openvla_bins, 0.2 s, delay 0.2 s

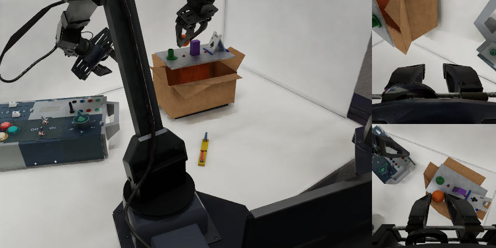R -1 -240 942, -39 59 71, 55 -47 69, 32. L -215 -171 964, 31 15 94, -67 73 10, 29. Camera 586, 0 -83 -56

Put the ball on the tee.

122 128 137 128 129 129 82 128 128 128 128 128 128 107
